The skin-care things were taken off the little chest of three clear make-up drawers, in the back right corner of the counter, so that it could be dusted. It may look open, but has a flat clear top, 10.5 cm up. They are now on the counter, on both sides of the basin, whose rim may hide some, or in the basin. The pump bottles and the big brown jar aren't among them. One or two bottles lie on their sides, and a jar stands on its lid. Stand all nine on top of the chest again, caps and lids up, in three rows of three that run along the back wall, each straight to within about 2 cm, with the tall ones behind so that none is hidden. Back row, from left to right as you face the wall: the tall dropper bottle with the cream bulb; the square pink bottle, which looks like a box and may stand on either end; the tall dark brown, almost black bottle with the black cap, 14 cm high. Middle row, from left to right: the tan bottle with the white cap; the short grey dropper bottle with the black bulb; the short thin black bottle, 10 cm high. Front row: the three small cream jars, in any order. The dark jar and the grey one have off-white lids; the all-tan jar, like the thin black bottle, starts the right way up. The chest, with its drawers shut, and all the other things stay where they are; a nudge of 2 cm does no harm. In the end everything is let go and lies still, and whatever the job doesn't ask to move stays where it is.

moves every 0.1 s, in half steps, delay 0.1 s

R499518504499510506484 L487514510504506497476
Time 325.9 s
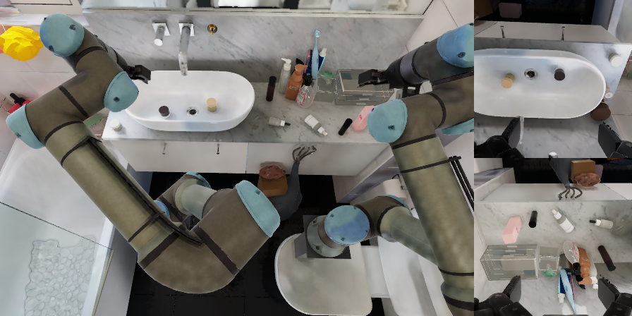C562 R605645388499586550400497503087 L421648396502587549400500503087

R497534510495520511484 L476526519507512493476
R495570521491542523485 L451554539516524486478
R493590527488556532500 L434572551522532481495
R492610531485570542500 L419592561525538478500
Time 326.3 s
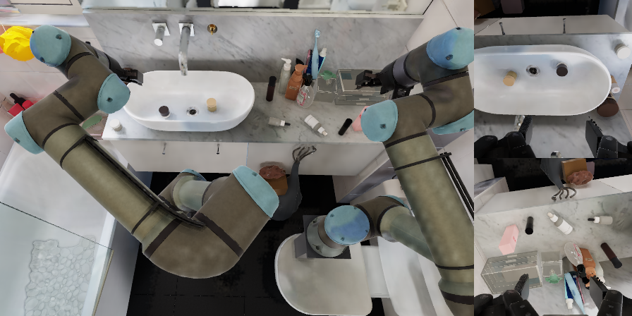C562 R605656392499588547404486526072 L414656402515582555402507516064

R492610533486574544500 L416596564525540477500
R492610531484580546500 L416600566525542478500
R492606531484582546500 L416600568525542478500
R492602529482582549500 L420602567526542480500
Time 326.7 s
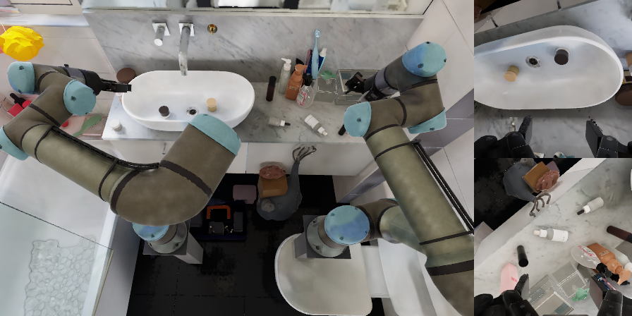C562 R603676397494592539436466569072 L399674414541569560411515543064

R492602529482582549500 L418600567526540480500
R492600529482582549500 L420602567526540480500
R492600529482582549500 L420602567526540480500
R492602531482582549500 L422606565524540483500
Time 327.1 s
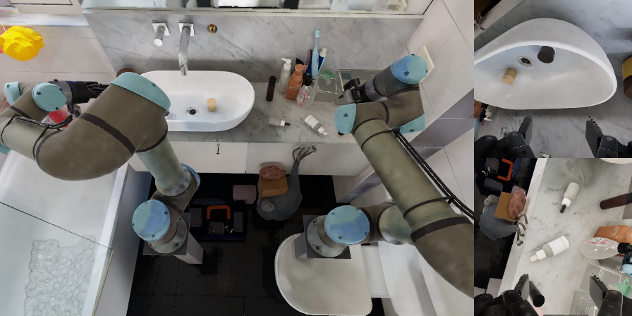C562 R601694403484592535492464593072 L384693426564553556428516567064

R492604531482582549500 L424606565524538483500
R490608532484580546500 L427608562524538483500
R490610532484580545500 L427612560524538483500
R492610531483574543500 L429614558522538483500
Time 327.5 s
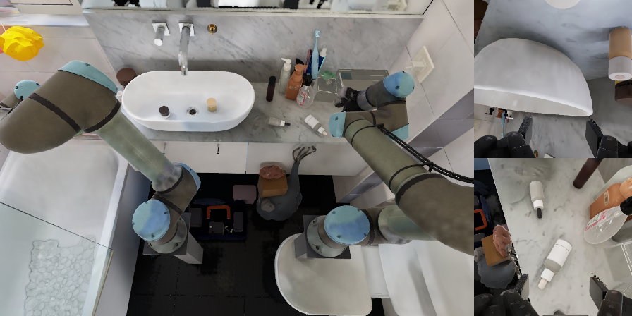C562 R599714409475590536549480585072 L370713438582537545448511585064

R492606531485568540500 L429616556522536483500
R495582525490550530500 L432612553520534483500
R494560517492534519500 L438610551520532483500
R499528508497516508500 L453584539514526486500
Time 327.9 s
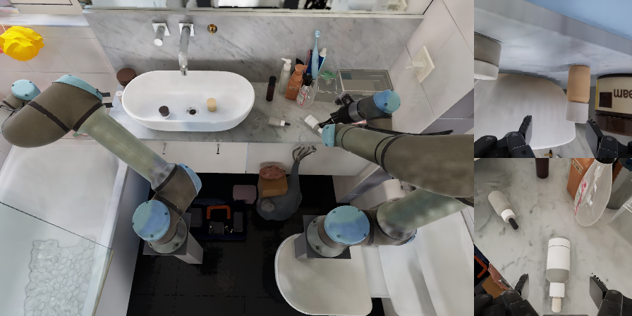C562 R598729414470587539577498564072 L357733448593522529469504595064

R500512502499506504500 L467564527511518491500
L485530512503508496500
L497514504
hold
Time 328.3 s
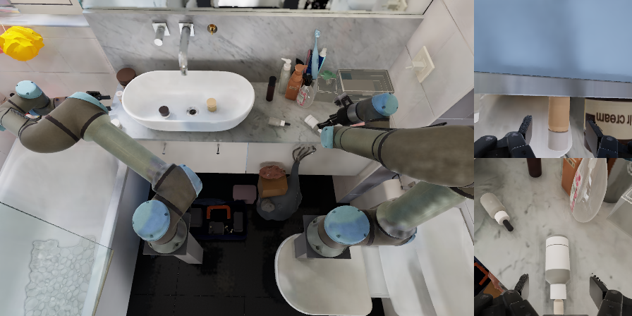C562 R598731414469587539579500562072 L352740451596517523477500597064

hold
hold
hold
R491518511 L517502508
R483534522 L536506515
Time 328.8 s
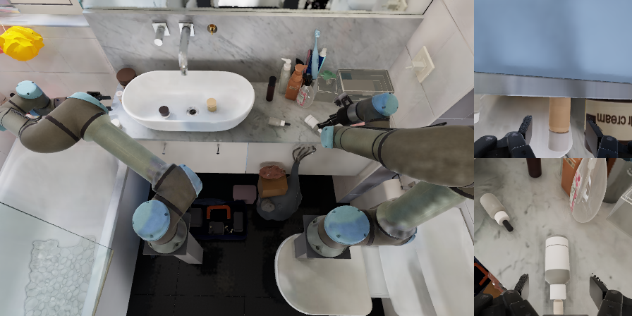C562 R598731414469586540579500561072 L353741451596517523477501597064

R474558534 L557508521
R472568536 L565510522
R476564529 L559508516
R481550523 L546506512
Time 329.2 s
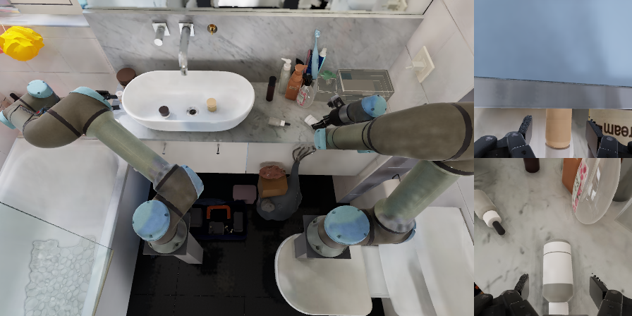C562 R594742421469586540579500561072 L364743455596517523477501597064

R488530514 L529502508
R491522511 L521502507
R495512505500498500460 L511500505502500500460
R496508503500498500460 L504500501502500500460
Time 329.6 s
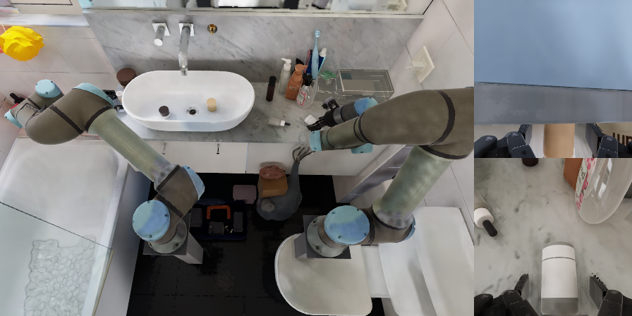C562 R592747423469587540579500562071 L369744456596517523477500597063

R498502500500498500460 L500498500500500500460
R500500500500500500460 L500500500500500500460
R500488500500500500460 L500488500500500500467
R500476500500500500460 L500476500500500502467
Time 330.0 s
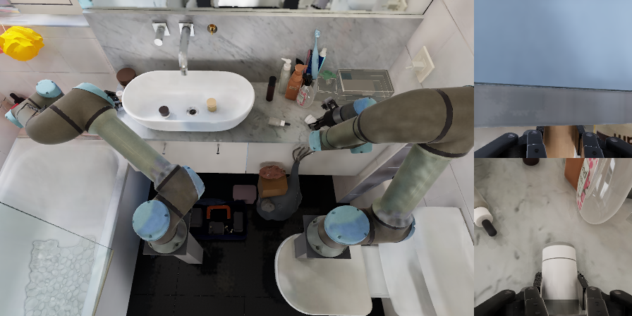C562 R592747423469587539578500562040 L369743456596517523477500597033

R500456500500500500461 L500454500500500500467
R500442500 L500442500
R500458500 L500458500
R500480502 L500480500
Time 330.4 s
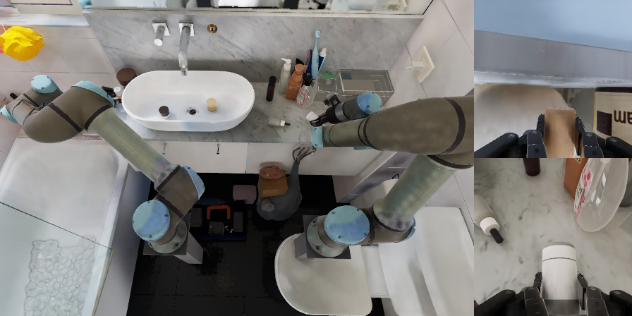C562 R592738423469586539578500562040 L369735456596517523477500597033

hold
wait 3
R507494507503492492490
R514486514506484483490
R528470533509464462490
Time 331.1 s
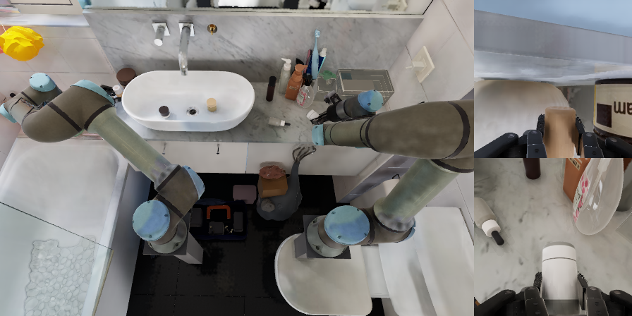C562 R593737424471587539576495565040 L369734456596517523477500597033

R536460544514452450490
R546448557516440437490
R548446558518438435490
R553442564517436433490
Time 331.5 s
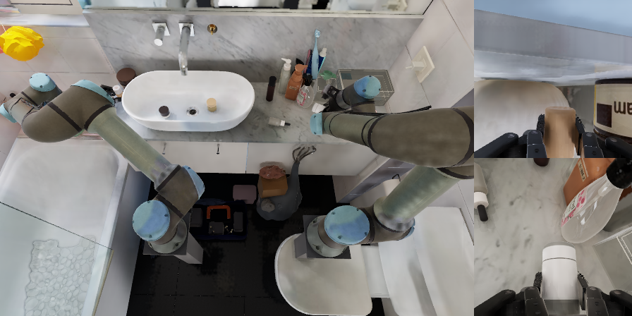C562 R601729433490591541542467584040 L369734456596517523477500597033

R553444566517436433490
R555446567515436433490
R555446567515438431490
R558448569517438433490
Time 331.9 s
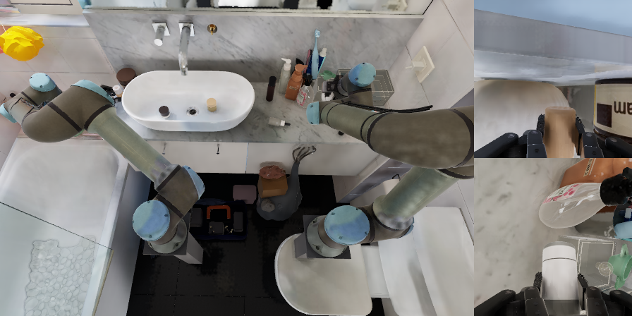C562 R612719445510586550488451586040 L369734456596517523477500597033

R556448571517438433490
R554454576517436433490
R553456578515436433490
R551462580518434435490
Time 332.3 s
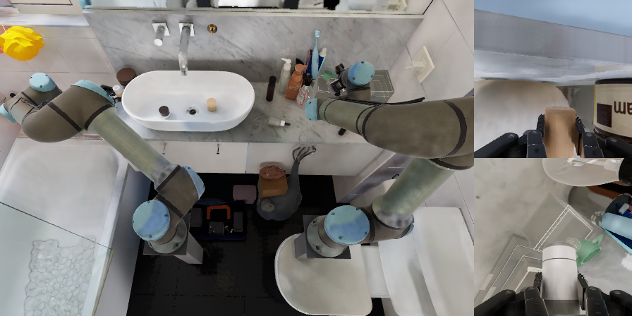C562 R622710459521572566436459565040 L369734456596517523477500597033

R547462583518434435490
R543472581518436439490
R541476581516438439490
R533498570514452454490
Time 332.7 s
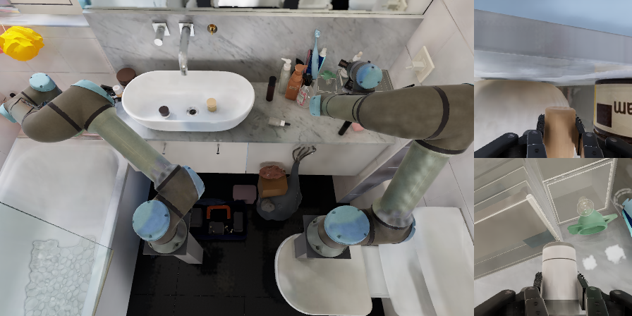C562 R630704474515556581405486527040 L369734456596517523477500597033

R524512559510464466490
R511534539504482485490
R505542526501492494490
R501540510
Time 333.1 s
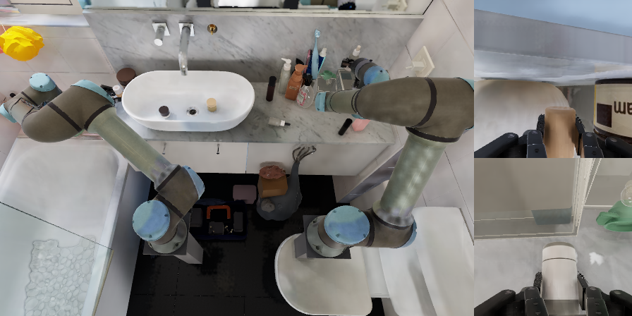C562 R633708483510551586401500511040 L369734456596517523477500597033

R501530504
R500514500
R500508500
hold
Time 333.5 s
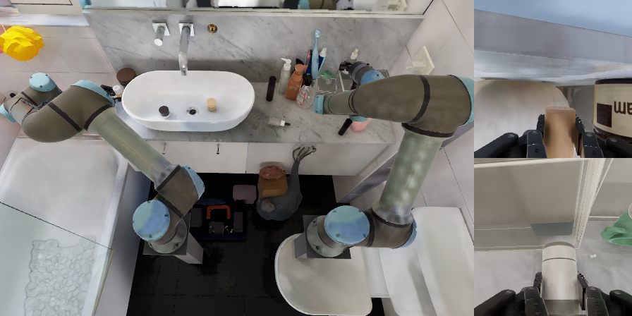C562 R633712483510551586401500511040 L369734456596517523477500597033

hold
R500502500500500500519
R500502498500500500519
R498492484500500500519
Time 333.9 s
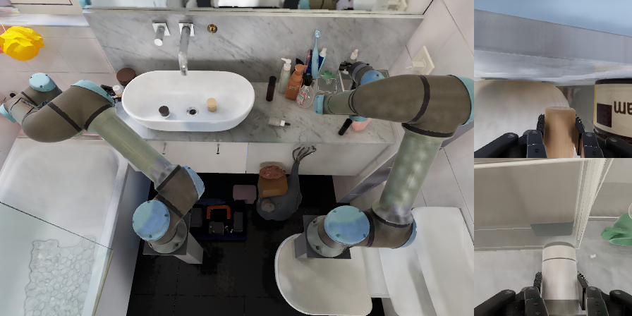C562 R633712483510550586401500511046 L369734456596517523477500597033

R496484468500500500512
R484462442
R472452425498500500500
R434448428490498501507
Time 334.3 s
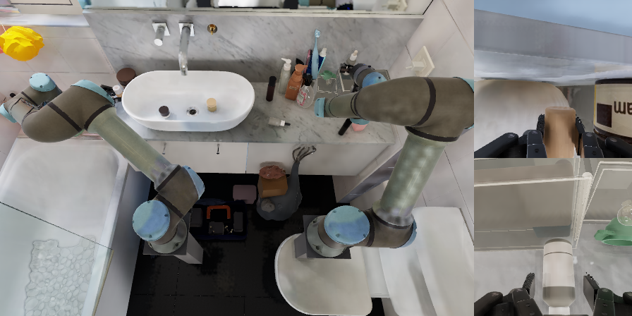C562 R631707474510551586401500511059 L369734456596517523477500597033

R402454442482496502507
R366464463474496503507
R355470471470496504500
R346480480468496504500
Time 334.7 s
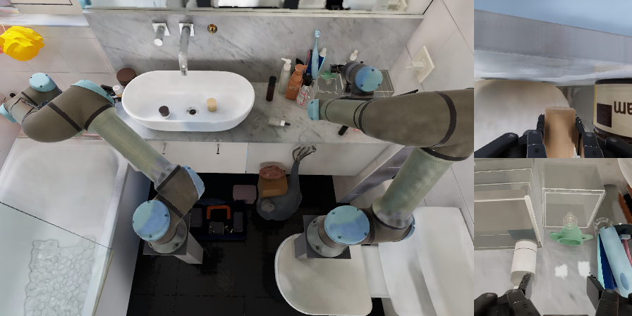C562 R610700465507564577400500509066 L369734456596517523477500597033

R346484480468496502500
R344492482466496502500
R344498480464496501500
R344508482464496503500
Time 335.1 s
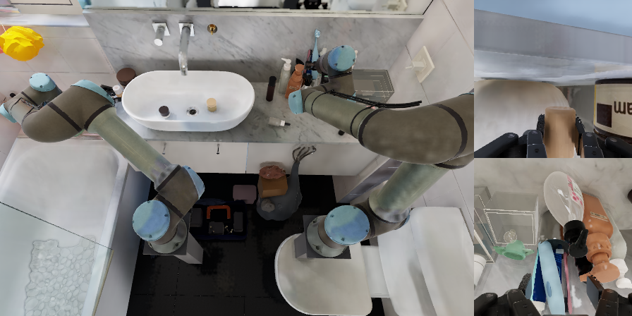C562 R581699462504579561400500507066 L369734456596517523477500597033

R344516482464496501500
R351526485466496502500
R355532485466494500500
R388528489474496501500
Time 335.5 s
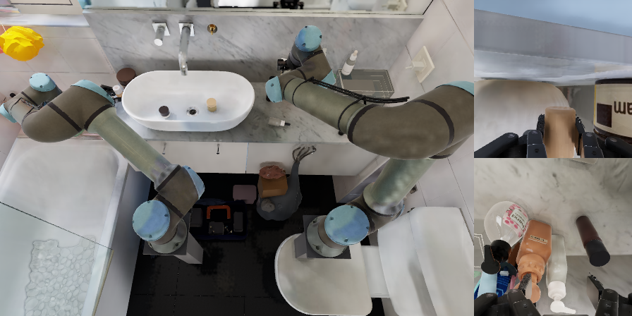C562 R554703459502591542400500504066 L369734456596517523477500597033

R416520491480496501500
R461510495490500501500
R482504498
hold
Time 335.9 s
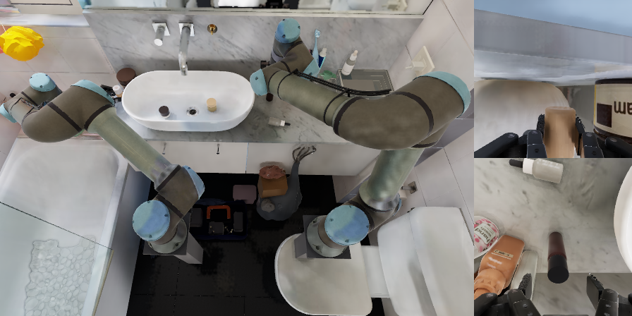C562 R544706458501594534400500503066 L369734456596517523477500597033

hold
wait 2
R499528510
R498558518
R499576524
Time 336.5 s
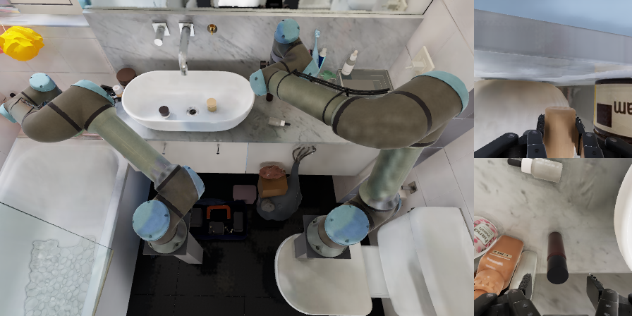C562 R543710459501594534400500503066 L369734456596517523477500597033

R501572524
R502554518
R504538512
R503518506500500500460
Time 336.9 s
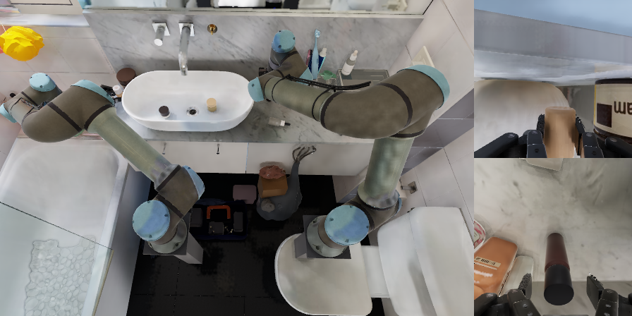C562 R543720463501594534400500503066 L369734456596517523477500597033

R503510504500500500460
R500502500500500500460
R500500500502500500460
R500488500500500500468
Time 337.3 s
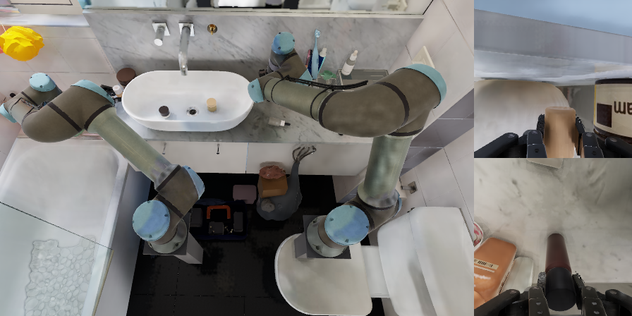C562 R543722463501594534400500503033 L369734456596517523477500597033

R500476500500500500468
R500454500500500500468
R502440500
R502454500
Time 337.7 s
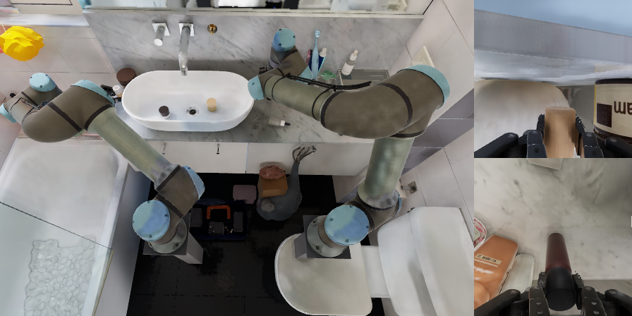C562 R543715463501594534400500503032 L369734456596517523477500597033

R500478500
hold
hold
R516484486
R535470471498500502490
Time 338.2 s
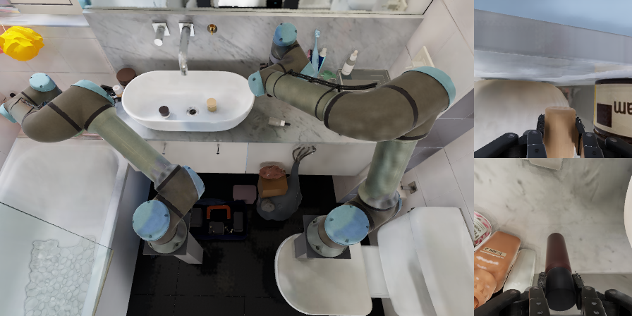C562 R544712463501594534400500503032 L369734456596517523477500597033

R567448445494500503490
R586434430490502503490
R600422418490502503490
R602422420491502505490
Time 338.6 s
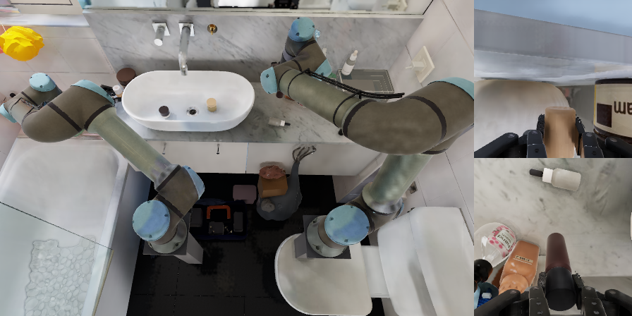C562 R558701451499596530400498504032 L369734456596517523477500597033

R608430431493502505490
R612438445494504503490
R615452469
R613462485498502500490
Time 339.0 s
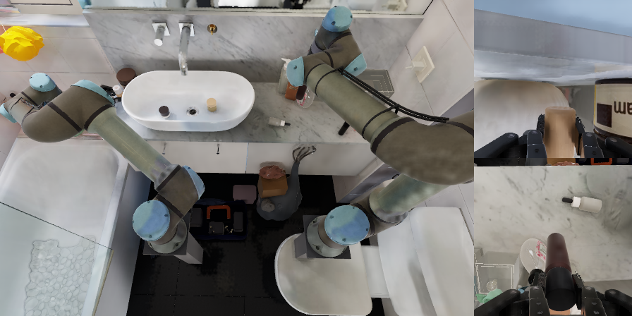C562 R578689440498597526400496506032 L369734456596517523477500597033

R613480513
R613488530502502500490
R620504555
R626510570506502497490
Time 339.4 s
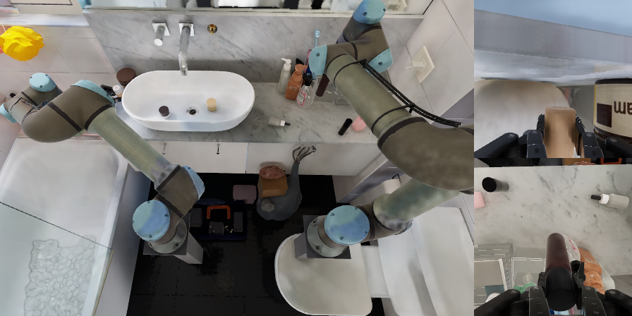C562 R599686445498596527400496507032 L369734456596517523477500597033

R633514579506502497490
R635512577508502497490
R637506575506502497490
R637502573504504497490
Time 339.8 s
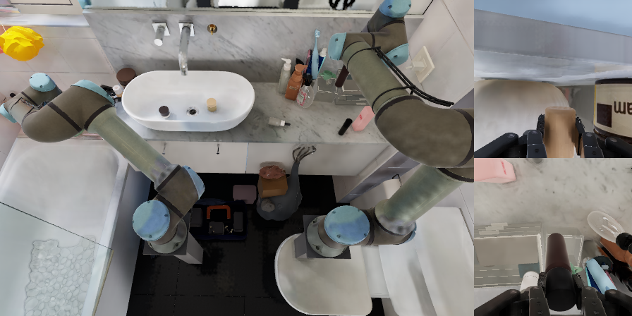C562 R623688459501595531400498508032 L369734456596517523477500597033

R638496569504504497490
R640494564
R640492564504502497490
R640494564
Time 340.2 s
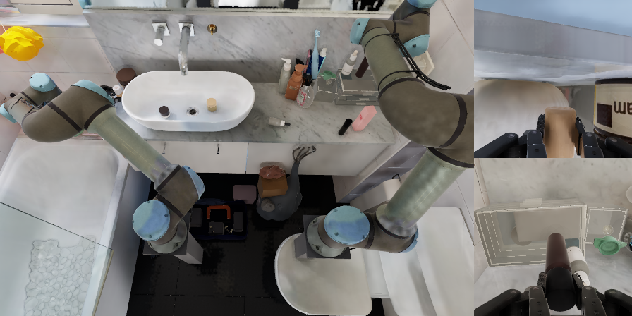C562 R649686472502594533400499510032 L369734456596517523477500597033

R614508552502504498490
R588518541
R544538525
R520548515
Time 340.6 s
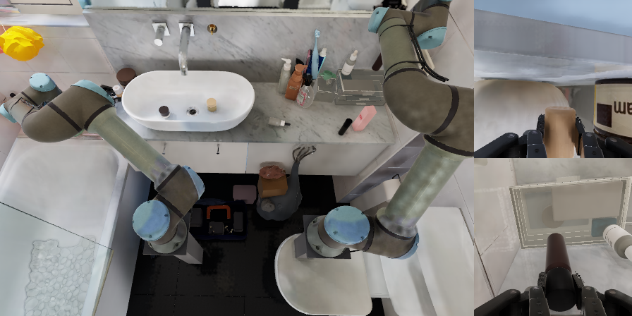C562 R666688480504594534401500512032 L369734456596517523477500597033

R501546504
R500536502
R500520500
R500512500
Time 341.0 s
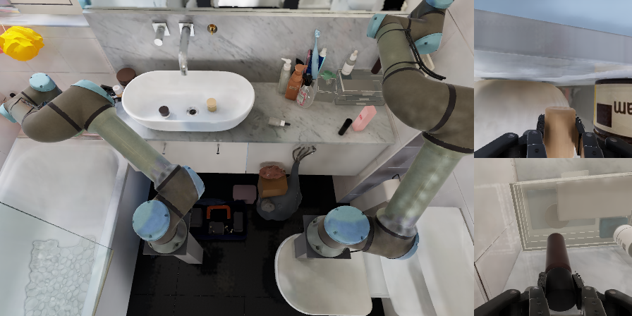C562 R666694481504594534401500512032 L369734456596517523477500597033

R500504500
hold
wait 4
R500500500502500500521
R500500500502500500521
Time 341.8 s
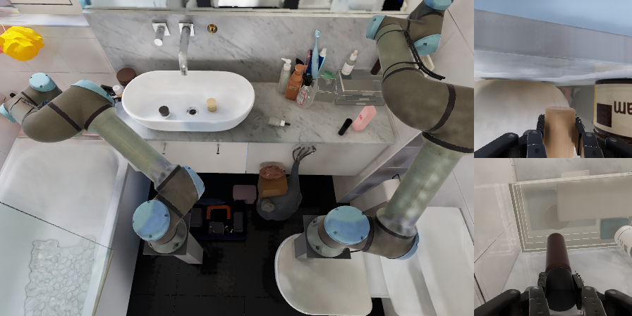C562 R666695481504594534401500511032 L369734456596517523477500597033

R499482492502500500521
R500462486500500500513
R495426462502498500500
R492404442506498501500
